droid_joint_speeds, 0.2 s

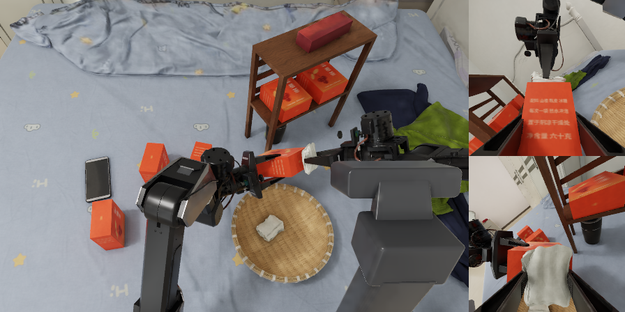R joints 33 102 -71 -4 18 6, 392 -38 235, 35 73 -59, 60 -66 -45, 42. L joints -22 113 -40 -75 -45 59, 383 49 210, 35 -93 -13, -74 -19 -65, 49. Camera 0 194 876, 53 -4 -85, -4 -100 2

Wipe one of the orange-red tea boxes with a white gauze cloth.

[-0.19, 0.25, -0.12, -0.07, 0.17, -0.10, 1.00, 0.00, 0.00, 0.00, 0.00, 0.00, 0.00, 0.93]
